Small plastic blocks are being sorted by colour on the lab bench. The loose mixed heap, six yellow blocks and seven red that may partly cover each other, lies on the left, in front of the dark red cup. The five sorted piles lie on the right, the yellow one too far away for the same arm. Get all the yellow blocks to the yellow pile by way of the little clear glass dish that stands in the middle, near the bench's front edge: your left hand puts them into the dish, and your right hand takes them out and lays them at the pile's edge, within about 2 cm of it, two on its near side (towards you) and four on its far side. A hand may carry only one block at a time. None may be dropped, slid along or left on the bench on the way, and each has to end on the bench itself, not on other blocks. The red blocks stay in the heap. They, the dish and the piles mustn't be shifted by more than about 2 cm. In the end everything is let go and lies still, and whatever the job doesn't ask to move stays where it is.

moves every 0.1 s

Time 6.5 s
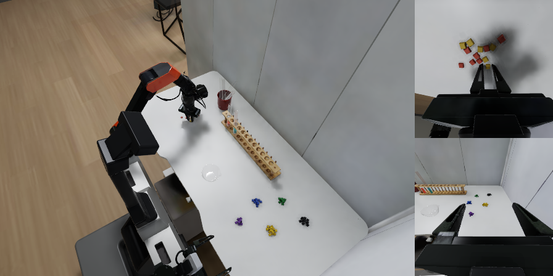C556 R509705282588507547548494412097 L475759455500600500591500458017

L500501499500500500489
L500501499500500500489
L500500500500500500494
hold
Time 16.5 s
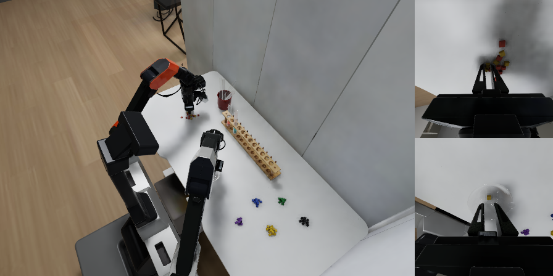C556 R501751372501600500597499477020 L473759469500600500513500401012

R501508500500499500500 L499502500
R501507499
R501508499
R501509499
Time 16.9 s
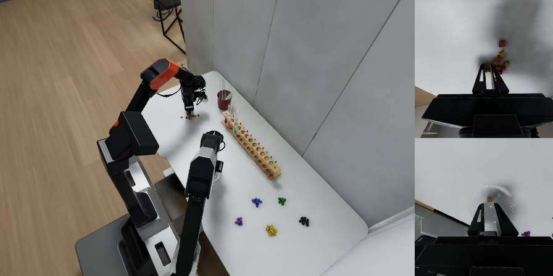C556 R501753372501600501598499478020 L472759469500600500513500401012

R501508499
R501509499
R501509499
R501507499
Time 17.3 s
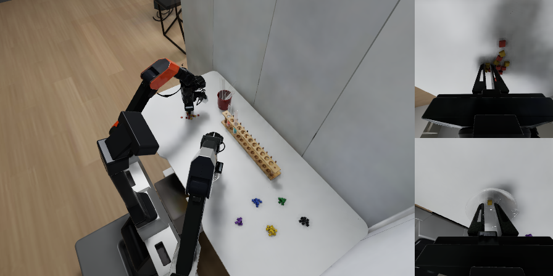C556 R501756372501600500598499478020 L472759469500600500513500401012

R501505499
R501503500
R501504500
R501504499
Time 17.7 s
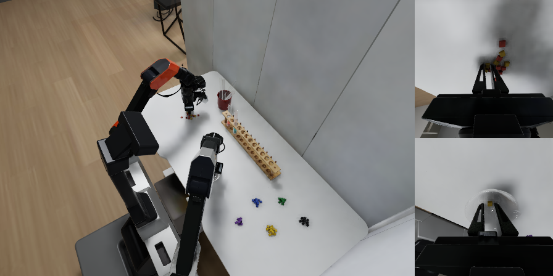C556 R501757372501600500598499478020 L472759469500600500513500401012

R501504499
R501504499
R501504500
R501504499
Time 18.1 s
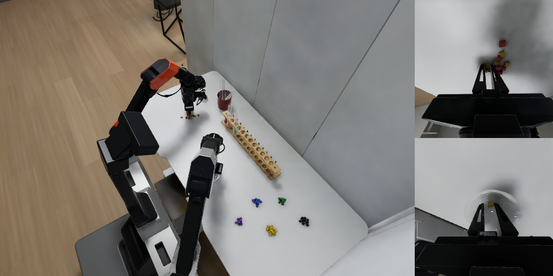C556 R501757372501600500598499478020 L472759469500600500513500401012

R501504499
R501505499
R501505499
R500500500
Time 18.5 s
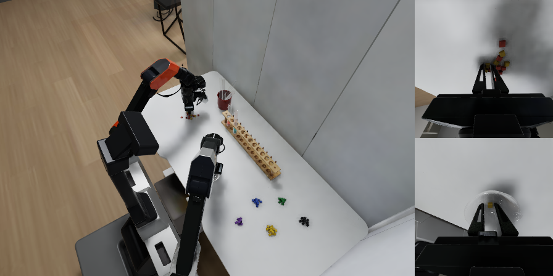C556 R501758372501600501598499478020 L472759469500600500513500401012

hold
hold
hold
hold
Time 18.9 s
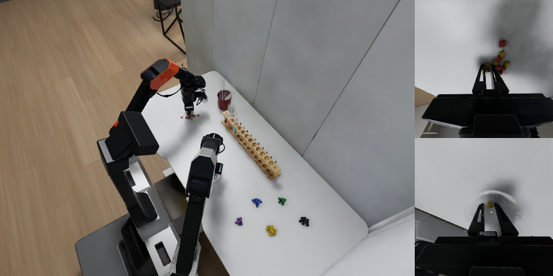C556 R501758372501600500598499478020 L472759469500600500513500401012

R501501500501500500487 L500500500500500500493
R500501500501500500487 L500500500500500500493
R500500499500500500494
hold
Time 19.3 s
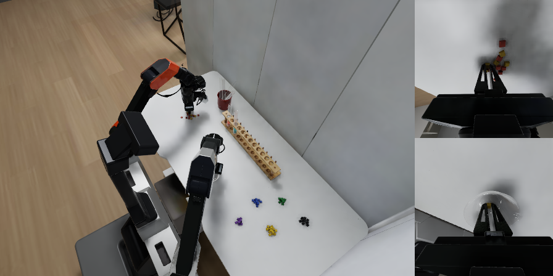C556 R501758372501600501598499478007 L472759469500600500513500401007

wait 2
R500492500 L500491500
R500484501 L500482499
R505471497501504500500 L505471486500502500500
R509461494502508500500 L511463475501504499500
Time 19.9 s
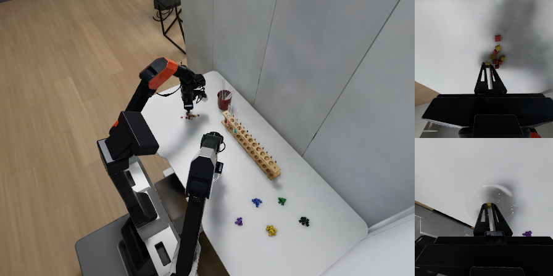C556 R501754371500600499597500477007 L471755468498600499514499401007

R524468478502513499500 L518472454501507498500
R536480464501515499500 L522483440502508498500
R543493451499516500500 L521492430501509499500
R544499450499516500500 L521494429501510499500
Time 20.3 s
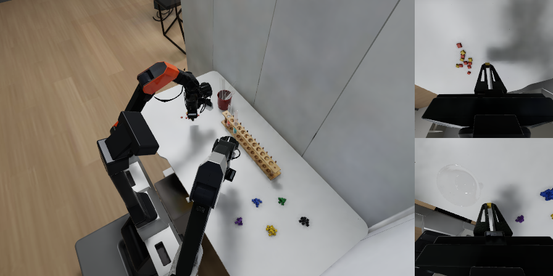C556 R515745357501600501590499457007 L479748445499600499506499400007

R543501450499516500500 L521494430501510499500
R543500451500516500500 L521494431500510500500
R543500451500516500500 L521495430500510500500
R543500451500516500500 L521495430501509500500
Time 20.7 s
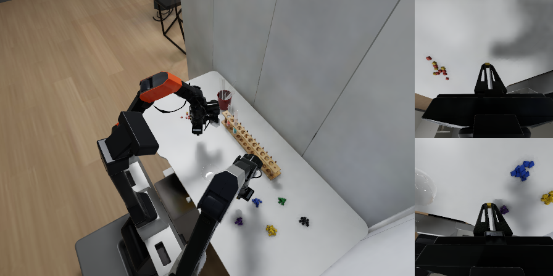C556 R531745339501600500580499439007 L487746419500600500496500400007

R543500451500517500500 L520497429501510500500
R543500452500517500500 L520498429500510500500
R543500452500516500500 L520499430500509500500
R543500452500516499500 L520500430500509500500
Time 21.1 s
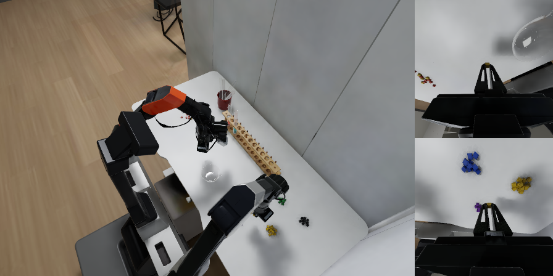C556 R547745321500600500565500424007 L495744394501600500486500401007

R538503457500516499500 L518502435500509501500
R533506463500515500500 L516504441501509501500
R524509475500508500500 L511509458501506501500
R515512485 L508513470
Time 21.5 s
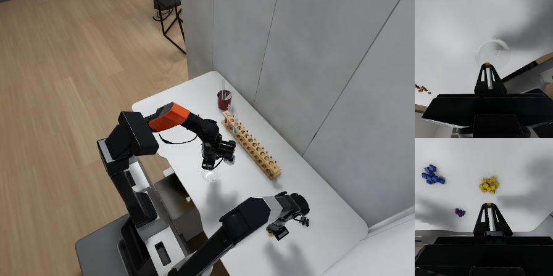C556 R558748308501600499553499415007 L500744374501600499477500403007

R507508494 L502510486
R502503498 L501505496
hold
hold
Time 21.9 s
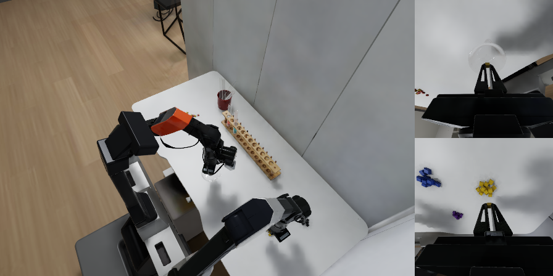C556 R559749307501600499553499415007 L501747371499600500476500403007

hold
R499507497 L500507500
R497513494 L500515500
R495517492500499501500 L498520500
R495518493 L498521501
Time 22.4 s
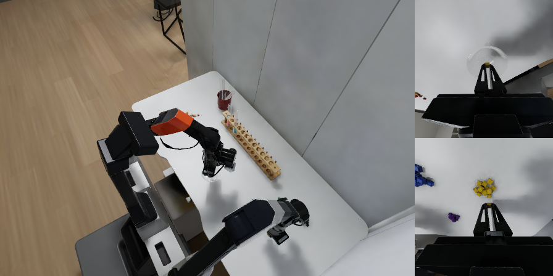C556 R559754305501600500554499416007 L501752371500600500477500403007

R497517496 L498518501
R498515498 L499516501
R499510499 L499511501
R499507500 L500508501
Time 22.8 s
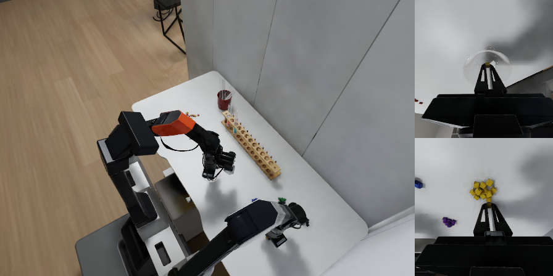C556 R558758305500600500554500416007 L501757371500600500477500403007

R500503500 L500505501
L500503501
L500501502
hold
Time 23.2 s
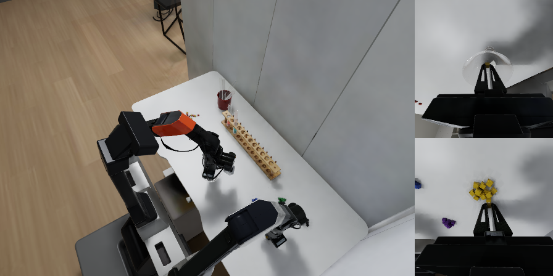C556 R558759305500600500554500416007 L500757371500600500477500403007

hold
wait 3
R499501500500500500506 L500501500500500500506
R499501500500500500506 L500501500500500500506
R500501500500500500505
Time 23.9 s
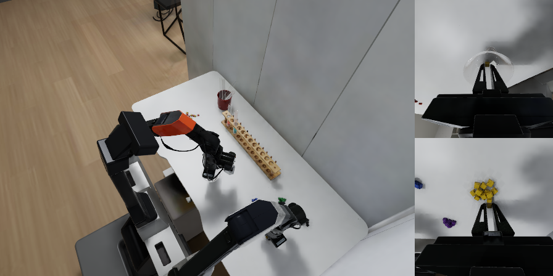C556 R558759305500600501554500416012 L501757371500600500477500403011

hold
hold
hold
R500492500 L500490500
R500483500 L500481500
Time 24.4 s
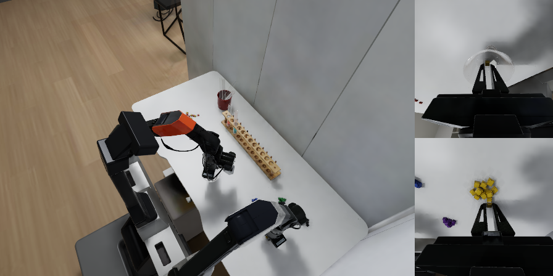C556 R558759305500600500554500416012 L500757372499600500477500403012

R491474512500495499500 L497468512500498499500
R484469525501489498500 L495459524500496498500
R469476542501484498500 L489470548500495498500
R461486550501483499500 L484485564499495498500
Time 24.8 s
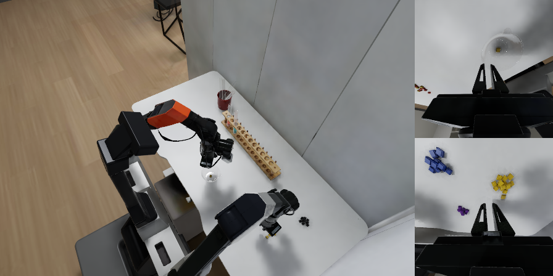C556 R550750315501600500565499424012 L497747383500600501479501402012

R455492555501482500500 L479495573499493499500
R454493553500482500500 L478497574500492499500
R454493553500482500500 L479497572500492499500
R455492555501482500500 L479498572500492499500
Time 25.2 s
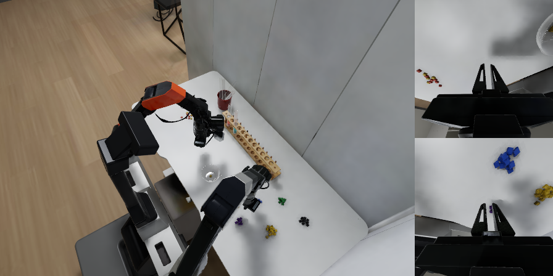C556 R532748335500600499581500441012 L489748410499600501486501401012

R455493555501482500500 L479499572499492499500
R456493554501483500500 L479500573499492499500
R455493554501483500500 L479501573500492499500
R455493555501482499500 L479502573500492500500
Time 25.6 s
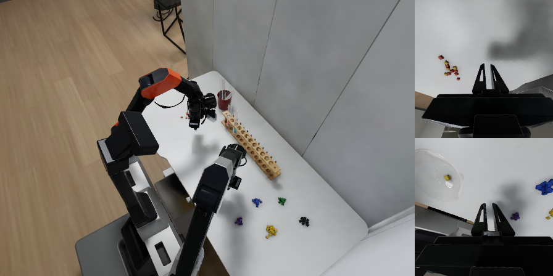C556 R516746355500600499592500461012 L482749437499600500493500400012

R459495551501483499500 L480504567500492500500
R462496546501484500500 L482507562500492500500
R473500533501490500500 L486512543500495500500
R482503523501496500500 L490515527499497500500
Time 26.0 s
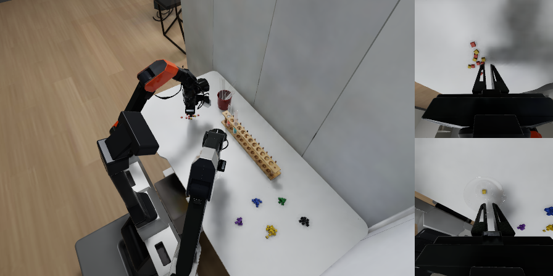C556 R503746370500600500597500477012 L476751458500600501500501400012

R491501510 L496511511
R498499505 L498505503
R500497501
R500496501
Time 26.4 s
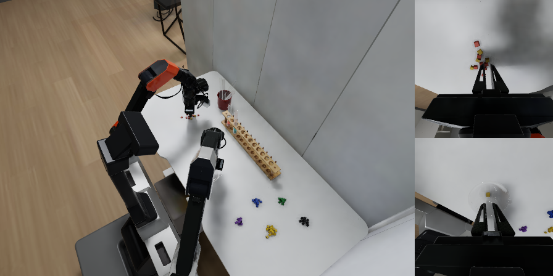C556 R501748371500600499597500478012 L475754459499600500501500400012

R500496500 L502499499
R500496500 L502499499
R500497500
R500498500
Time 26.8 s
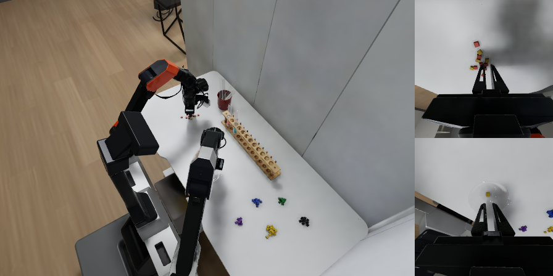C556 R501747372500600500597500478012 L475753459500600500501500400012

hold
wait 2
R500507501501500500506 L500505500500495500500
R501515502501501500506 L501510500500491500500
R501521500 L501512500500491500500
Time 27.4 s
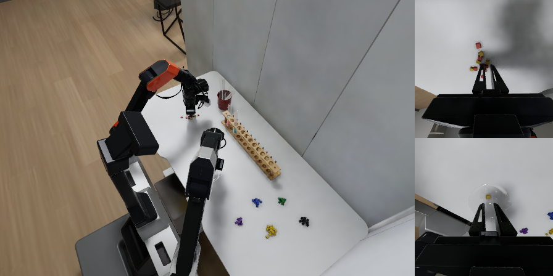C556 R502748372501600502597500477017 L476754460501600501507500400012

R500524499 L500512499500493501500
R500522498 L500510499500496501500
R501519498 L500509499
R501513499 L499507499
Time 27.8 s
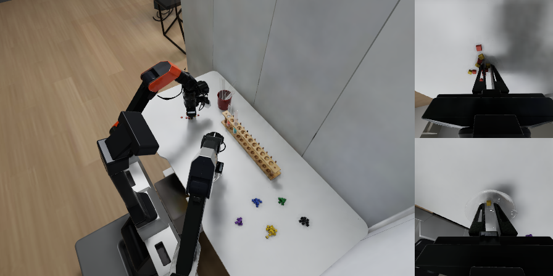C556 R502755373501600501597500477017 L476758460500600500513500401012

R501510499 L499505499
R500506499 L499503499
R500503499
R500502499
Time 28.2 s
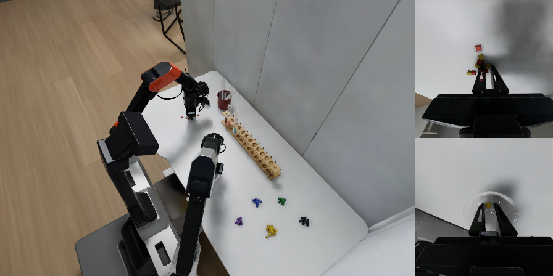C556 R502757372501600501597500477017 L476759459500600500513500401012

R500502500
R500502500
hold
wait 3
R501501500500500500489 L500500501500500500493
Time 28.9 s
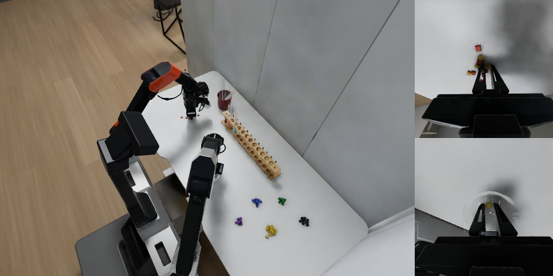C556 R502758372500600501597500477017 L476759459500600500513500401012

R501501500500500500489 L500500500500500500493
R500500499499500500494
hold
hold
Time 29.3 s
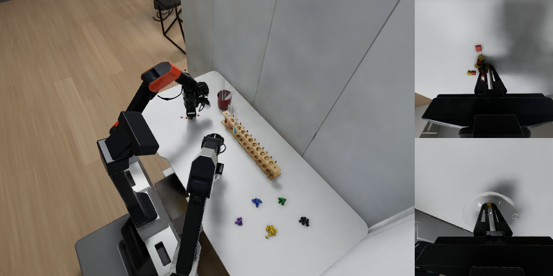C556 R502758372500600501597500477007 L476759459500600500513500401007

hold
R500492500500500500506 L500491500
R500483500 L500481499
R506469495501505500500 L506470486500503499500
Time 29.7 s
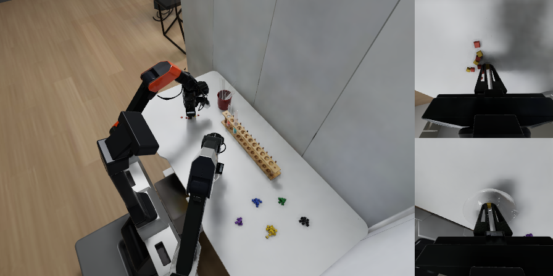C556 R502756371500600499597500477007 L475758459498600499513499401007

R512458489502510500500 L512462473501505498500
R528467473502514499500 L519472451501508498500
R539482460502516499500 L523483438501509498500
R545496447500517500500 L522491429501511499500
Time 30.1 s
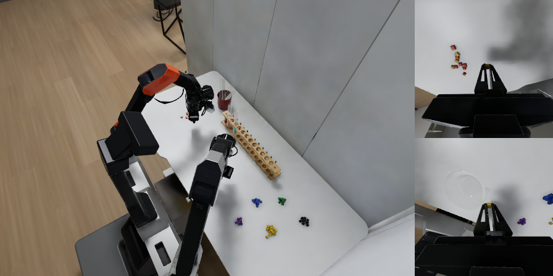C556 R513746360501600501591499458007 L481748440499600500506500400007

R545502445499517501500 L521494428501511499500
R544502446499517500500 L522494428500511499500
R544501448500517500500 L522495428500510499500
R543500448500517500500 L522496428500510499500
